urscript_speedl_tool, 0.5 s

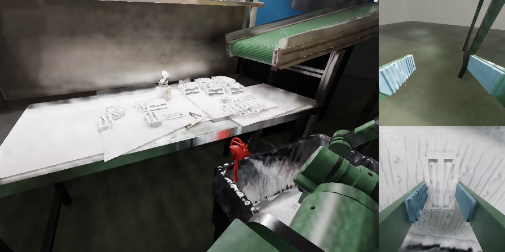R 440 605 422, -1 100 0, 81 0 59, 43. L -561 633 -43, -65 35 68, 72 -3 70, 86. Base. Head -44 30. Camera 329, 0 50 86, 100 0 0

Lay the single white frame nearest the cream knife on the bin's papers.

speedl(in_tool([0.000, -0.001, 0.003, 0.00, 0.00, -0.01]), a=5) # right
rq_move(171) # right
speedl(in_tool([0.000, 0.000, 0.000, 0.00, 0.00, 0.00]), a=5) # left
rq_move(0) # left
set_base([0.000, 0.000, -0.001])
set_head([0.00, 0.00])
